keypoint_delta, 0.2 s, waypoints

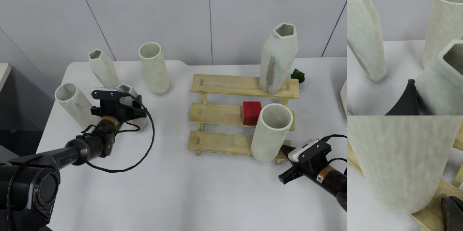R 215 796 323, -46 49 75, 85 -2 53, 0. L -245 691 476, 13 44 89, 99 -1 -14, 70. Camera 862, -12 86 50, 99 14 0

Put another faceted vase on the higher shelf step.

R504515492507520489507521488 L511447501466491508548489500
